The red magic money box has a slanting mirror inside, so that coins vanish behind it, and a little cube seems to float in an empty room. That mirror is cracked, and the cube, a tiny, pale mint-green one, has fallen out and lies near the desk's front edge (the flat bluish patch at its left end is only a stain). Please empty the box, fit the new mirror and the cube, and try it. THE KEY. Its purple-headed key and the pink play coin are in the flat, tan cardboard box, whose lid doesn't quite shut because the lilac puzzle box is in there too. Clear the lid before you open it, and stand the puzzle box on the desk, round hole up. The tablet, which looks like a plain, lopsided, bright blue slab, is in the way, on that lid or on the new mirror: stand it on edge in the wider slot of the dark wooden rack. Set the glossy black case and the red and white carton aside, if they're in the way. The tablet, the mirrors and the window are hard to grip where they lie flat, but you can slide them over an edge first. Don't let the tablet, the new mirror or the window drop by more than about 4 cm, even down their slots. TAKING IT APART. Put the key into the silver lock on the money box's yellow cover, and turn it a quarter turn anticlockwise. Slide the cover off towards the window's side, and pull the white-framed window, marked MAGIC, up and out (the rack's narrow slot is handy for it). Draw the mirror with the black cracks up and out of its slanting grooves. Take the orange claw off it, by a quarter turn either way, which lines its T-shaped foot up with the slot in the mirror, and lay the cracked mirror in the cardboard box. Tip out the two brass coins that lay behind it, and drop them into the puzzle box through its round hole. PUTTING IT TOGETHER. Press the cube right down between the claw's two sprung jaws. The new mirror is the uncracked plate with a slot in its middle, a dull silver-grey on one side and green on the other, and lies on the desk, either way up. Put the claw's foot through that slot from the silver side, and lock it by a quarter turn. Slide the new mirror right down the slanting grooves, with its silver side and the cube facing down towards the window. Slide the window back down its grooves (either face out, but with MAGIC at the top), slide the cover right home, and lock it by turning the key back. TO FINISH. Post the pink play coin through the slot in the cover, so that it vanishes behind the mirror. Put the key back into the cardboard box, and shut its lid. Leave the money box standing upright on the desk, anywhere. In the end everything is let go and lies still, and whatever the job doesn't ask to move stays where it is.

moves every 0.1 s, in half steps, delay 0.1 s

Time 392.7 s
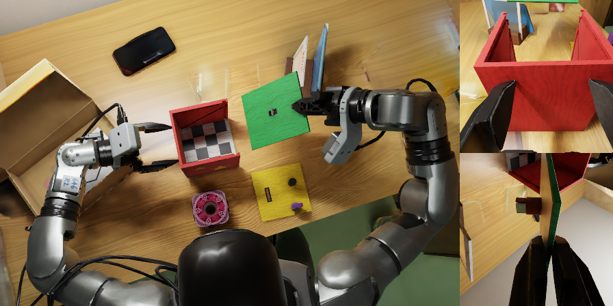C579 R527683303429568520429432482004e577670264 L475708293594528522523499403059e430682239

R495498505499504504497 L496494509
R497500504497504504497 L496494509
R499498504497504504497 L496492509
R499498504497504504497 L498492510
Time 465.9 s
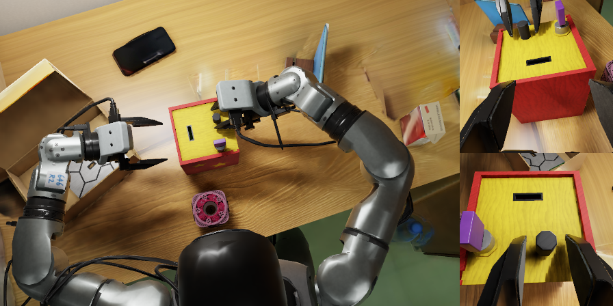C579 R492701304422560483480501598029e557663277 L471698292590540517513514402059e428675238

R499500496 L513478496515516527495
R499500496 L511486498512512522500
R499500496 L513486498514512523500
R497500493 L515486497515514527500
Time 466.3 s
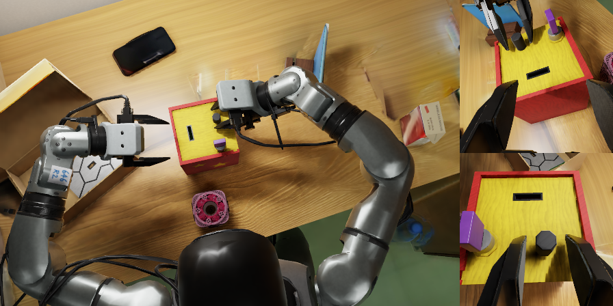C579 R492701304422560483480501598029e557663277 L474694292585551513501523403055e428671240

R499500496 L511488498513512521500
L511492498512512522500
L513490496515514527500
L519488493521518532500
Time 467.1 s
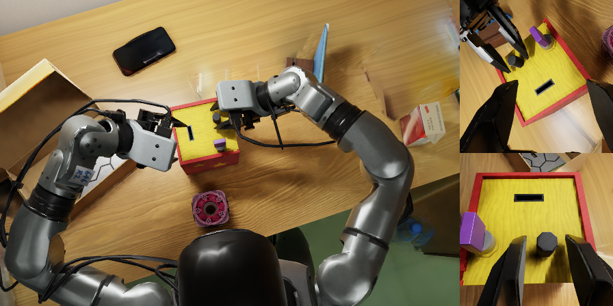C579 R491701303422560483479501598029e557663277 L480689289566574512470540413055e430664243

L515496495520518534495e510468512
L513502494520518534500
L513506494518516534500
L511504494520516534500
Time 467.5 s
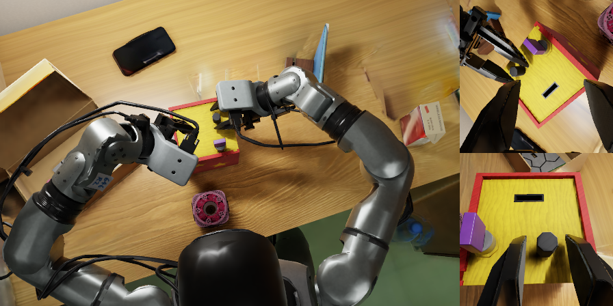C579 R491701303422560483479501598029e557663277 L484687287552584514451544424050e432659245

L511502496522516534500
L509504497523518532500
L510502500523518532500
L510504502523518532500e518472513
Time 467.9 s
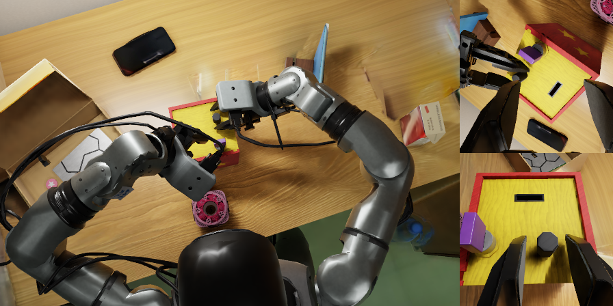C579 R491701303422560483479501598029e557663277 L487687286536591522432541440050e435656248

L510504502524516535500e520468512
L508510503523516532495
L509512506523516532495
L508510510523516532500
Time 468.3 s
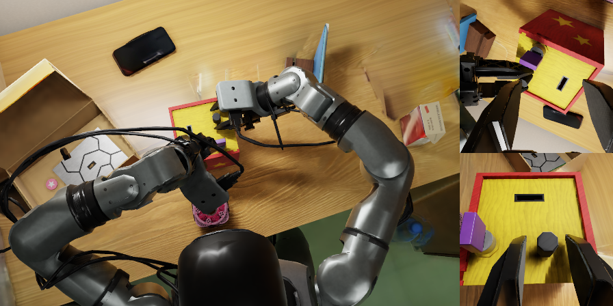C579 R491701303422560483479501598029e557663277 L489688285523593530419535453047e438651250

L508508514525516533500
L507508518523512529500e530470513
L507508518522510526500e529468509
L505510517517508521500
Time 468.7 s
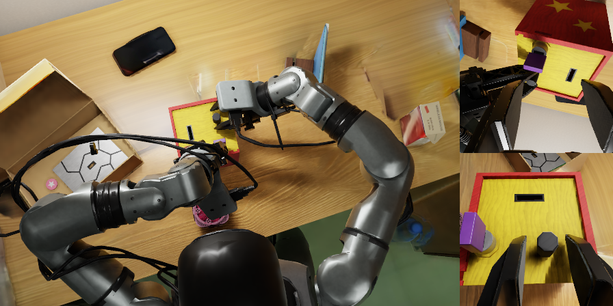C579 R491701303422560483479501598029e557663277 L491689286510591541409525468046e442648254

L503514517513506519500
L503508519514506515500
L503504519512506512500
L501502516510504512500e520480502
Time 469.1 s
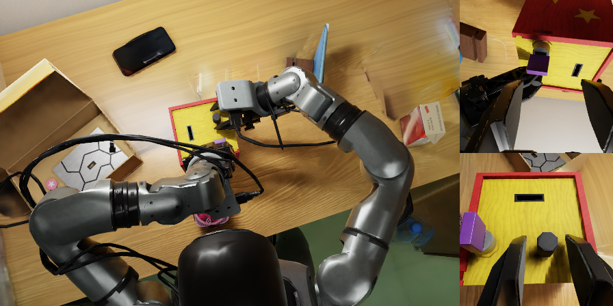C579 R491701303422560483479501598029e557663277 L493691287503588547405517475046e446645255

L501502514510504512500e520476500
L501504514508502510500
L500510512505500507500
L501504514507502507500
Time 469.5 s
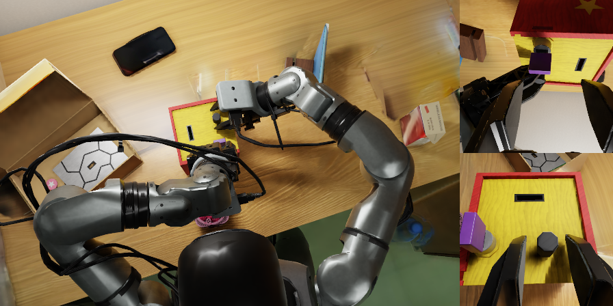C579 R491701303422560483479501598029e557663277 L493692288499586551403511480046e449642256

L501502516509502508500
L501502516511502508500
L501502516511502508500e518486501
L501502516511502508500e518484499
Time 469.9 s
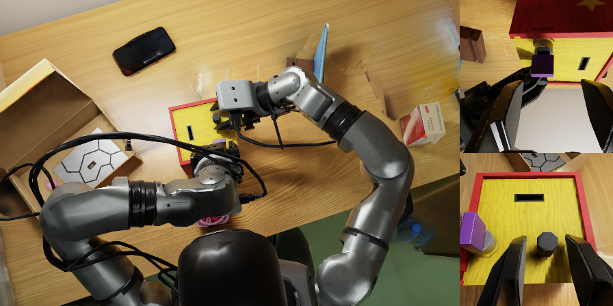C579 R491701303422560483479501598029e557663277 L494693289497584554402508483046e451642257

L501504514509502508500
L501508514507502507500
L501502514507502505500
L500498514506500503500
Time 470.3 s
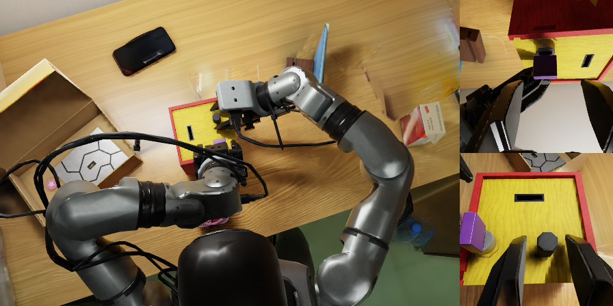C579 R491701303422560483479501598029e557663277 L494694290495582557401504486046e454640257

L498496512
L500496510
L500498510
L498496510
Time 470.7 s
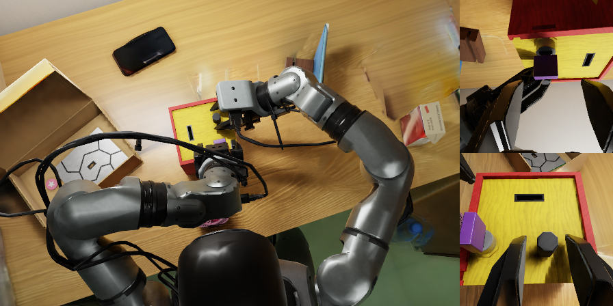C579 R491701303422560483479501598029e557663277 L495694290495582557401503486046e454640257

L498496512
L498496510
L498496510
L498496510
L498496510
L498496510
L498498510
L499498506
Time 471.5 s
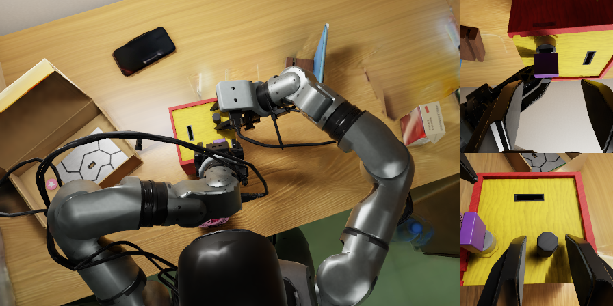C579 R491701303422560483479501598029e557663277 L494694291494581558401503486046e454640257

hold
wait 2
L502512502500496502500
L502522500498494502500
L502528502496492501500
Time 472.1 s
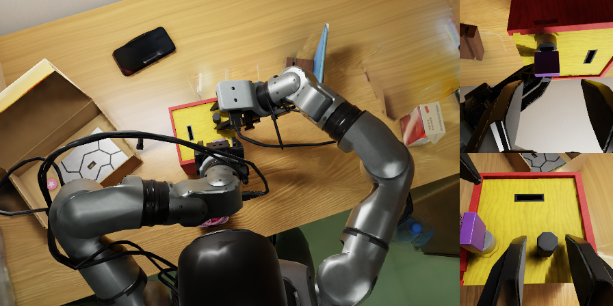C579 R491701303422560483479501598029e557663277 L495695292493581558401502485046e455641258

L498522502496494501500
L500518502
L498516500
L500516500
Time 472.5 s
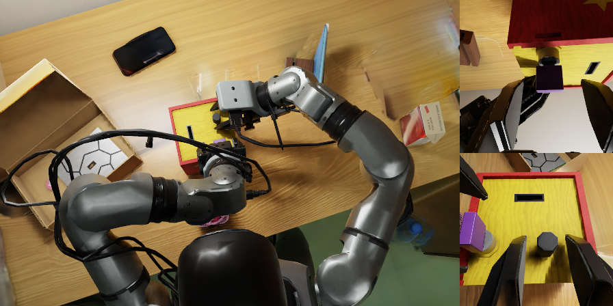C579 R491701303422560483479501598029e557663277 L495698292491582557402501482046e457642260

L500516500
L500512498
L500508498e504496499
L501504496e504494499
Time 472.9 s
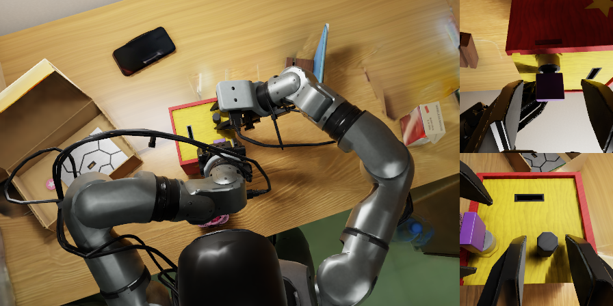C579 R491701303422560483479501598029e557663277 L495699292491582557402502482046e458643260

L499504496498500500460
L499506496498500500460
L498504498498500500469
L498504498498498500479
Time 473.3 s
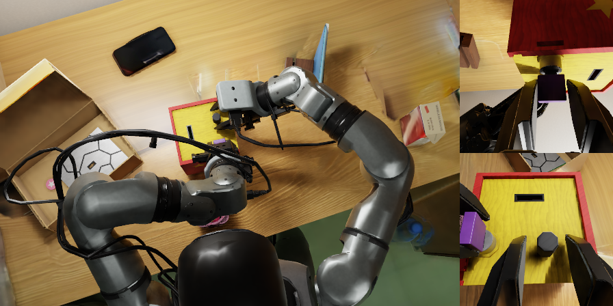C579 R491701303422560483479501598029e557663277 L495700292491582557402502483021e458642260

L498504498498500500479
L498504498498498500479
L498504498498506500490
L496502497498514500490
L496504497500522502490
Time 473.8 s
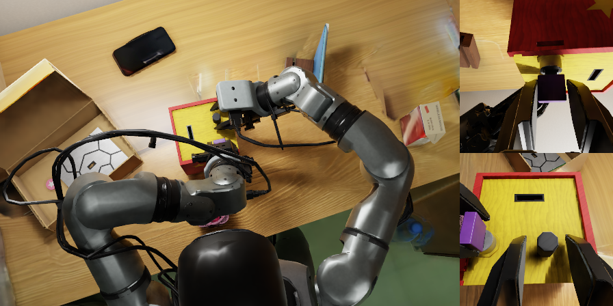C579 R491701303422560483479501598029e557663277 L495700292494582557401503485021e457642260

L496504497500524502490
L498504498500524502490
L496504497500524502490
L498504498500526502490
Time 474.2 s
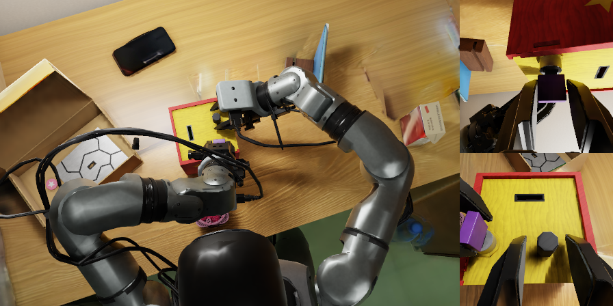C579 R491701303422560483479501598029e557663277 L495700292501582558400503498021e454642258

L497504495500528502490
L497504495500530502490
L499504496499530504490
L499504496499536504490
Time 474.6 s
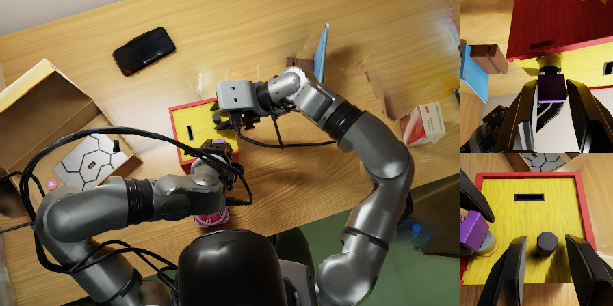C579 R491701303422560483479501598029e557663277 L495700292511581557401504515021e449642255

L498504498499542504490
L498504498498546502490
L498504498499546504490
L496504497499546504490
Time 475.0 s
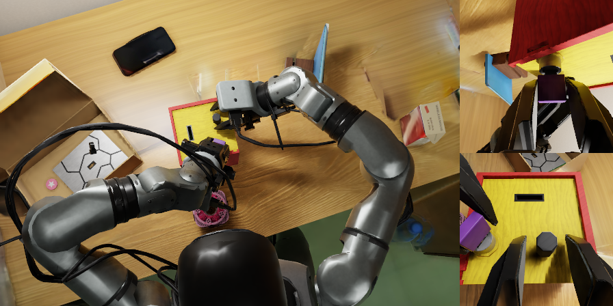C579 R491701303422560483479501598029e557663277 L496700292525581553408503539021e445642253

L498502498500546502490
L498502498500544502490
L498504498500544502490
L499504496500546502490
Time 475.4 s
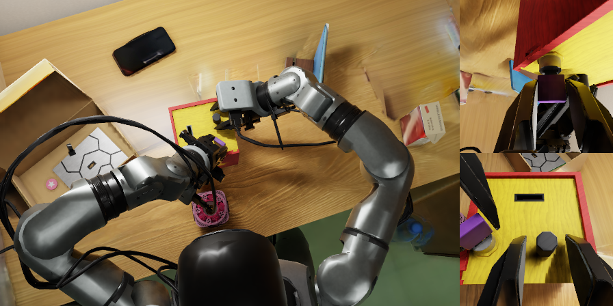C579 R491701303422560483479501598029e557663277 L496699292539581544422503562021e443643251

L498502498500546502490
L498502498500546502490
L498502498500544502490
L498502498502544500490
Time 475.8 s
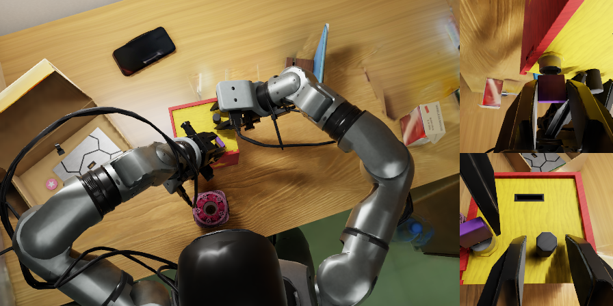C579 R491701303422560483479501598029e557663277 L496700292551581530445503584021e442644251

L498502498502544500490
L498500498502546500490
L498500498500546502490
L498502498500546502490
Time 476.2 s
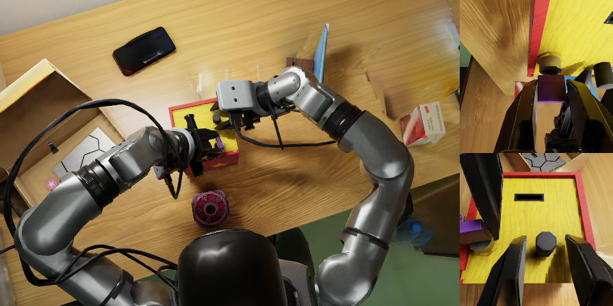C579 R491701303422560483479501598029e557663277 L496699291557580518467502594021e442646252

L498502498500544500490
L498500498500528500490
L498500500500512500490
hold
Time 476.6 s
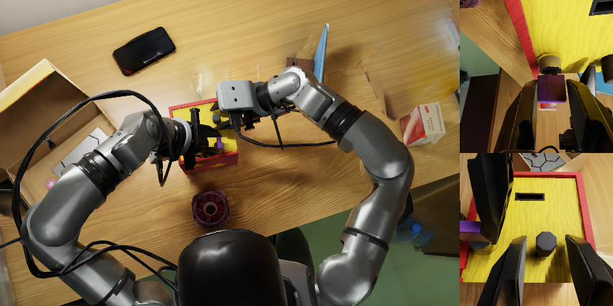C579 R491701303422560483479501598029e557663277 L496700291559581505489502599021e443647254

hold
hold
R498502500501500504500
R496504499501500506500
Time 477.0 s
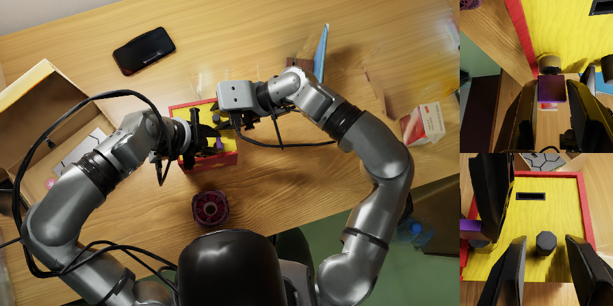C579 R491701303422560483479501598029e557663277 L496700291559581505489502599021e443647254

R496502499501500506471
R496498501501500504471
R498498500500500502485
R498498500500500502486
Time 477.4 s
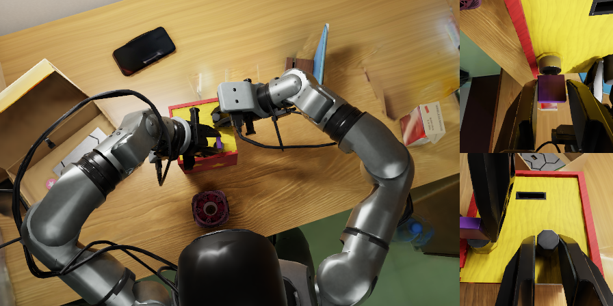C579 R491702303420558483479500598015e558664277 L496700291559581505489502599021e443647254

R496498497500500500486
R498498500500500500486
R496502499
R494504499
R494504497 L500494498e511478498
R495504495 L500488498e513472494
R495504495 L498486500
R496504497 L502482500
R498504498 L502478500
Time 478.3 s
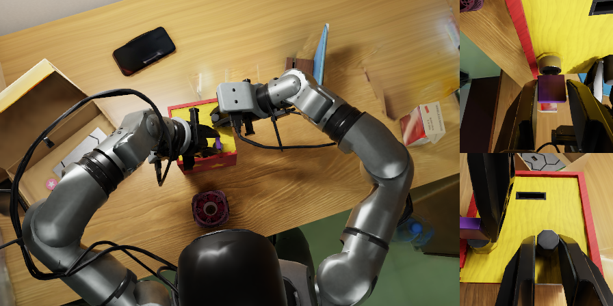C579 R491702303420558483479500598015e558664277 L495700291558582505489503599021e445644254

R498504498 L504474503
R500506498 L504472503
R502506500 L506472503505502497490e512476492
R502508500 L507470505505502495490e514474490
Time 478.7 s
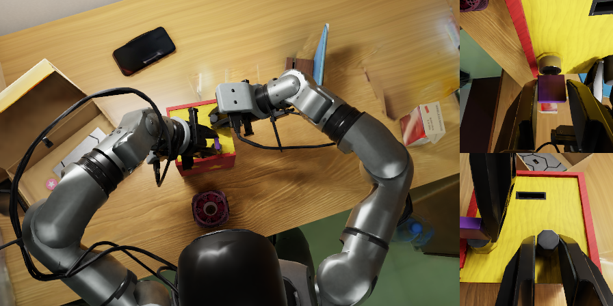C579 R490701302419556482478500598015e558664277 L495699290557582503488504599021e445643253

R502508500 L507470505505502495490
R504510501 L507470505505502493490
R504510501 L507468505505502493490
R502506502 L501480504
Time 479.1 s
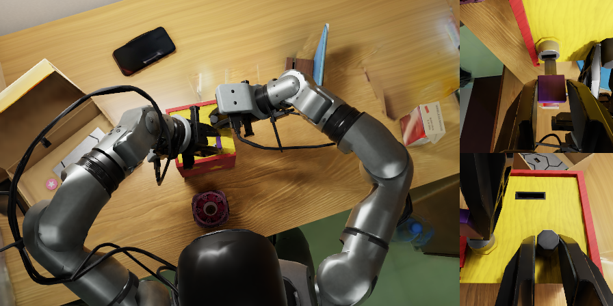C579 R490702302420557481478501598015e558664277 L496695290558581503490503599021e447640252

R502504502 L499484504
R502504502 L499482504
R502504502 L499482504e507484493
R502506502 L499482506e507484493
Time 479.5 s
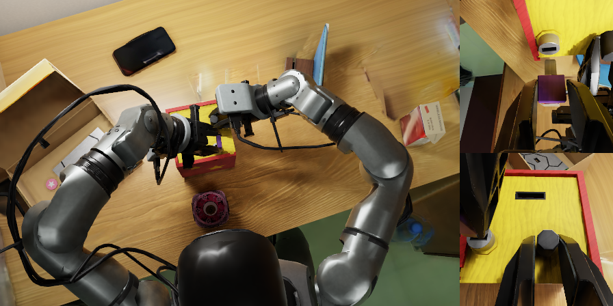C579 R490702302420557481478501597015e558664277 L496694290559581503490503599021e447640252

R502506502 L495488505
R502504502 L495494503
R502504502 L497494504
R502506502 L497494504
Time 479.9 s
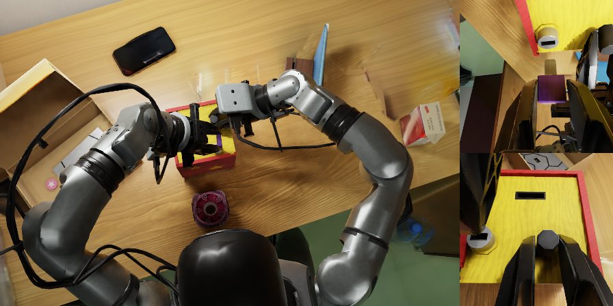C579 R490702302420557481478501597015e558664277 L496693291559581503490503599021e448638252

R502504502 L497494504
R502504502 L497494504
R502504502 L497494504
R502504502 L497494504
R502506502 L497494504
R502504502 L498496502
R502504502
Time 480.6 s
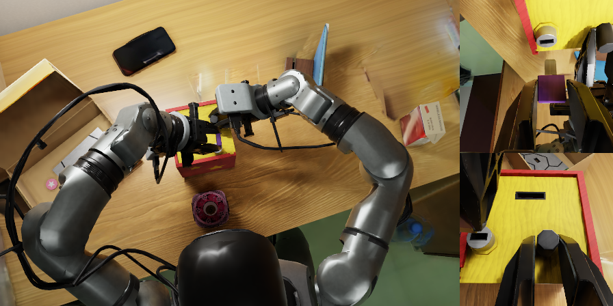C579 R490702302420557481478501597015e558664277 L496692291559581504490502599021e448638251

R502504502
R502504502
R502504502
R502504502
R500502502
R498500502
R500500502500502500522
R500500502500502500522
R500498500500500500517
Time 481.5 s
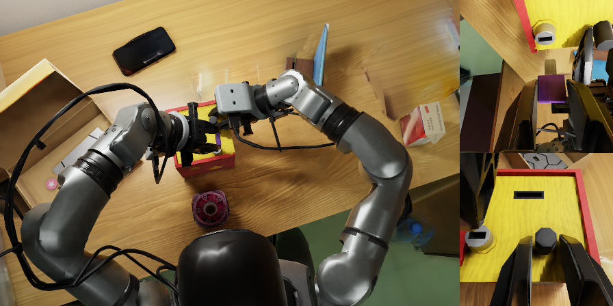C579 R490703303420558482479501598033e557664277 L496692291559581504489502599021e448638251

R498494498
R498494498
R498494498
R498494498
R506486501
R514478502
